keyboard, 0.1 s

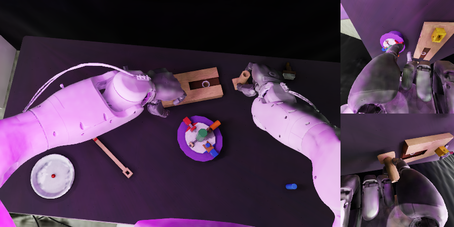R 236 898 349, -28 94 20, -55 2 -83, 24, tips -46 -79 198, -43 -113 198, -24 -78 97, -4 -79 90, 16 -86 80. L 3 810 234, 6 99 -14, 62 7 78, 25, tips -43 83 194, -42 116 194, -24 82 99, -5 83 92, 16 87 82. Camera 953, 0 97 26, 100 0 0

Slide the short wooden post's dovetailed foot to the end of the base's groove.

R> a7 f2 w3 e1 j1 x24 L> z2
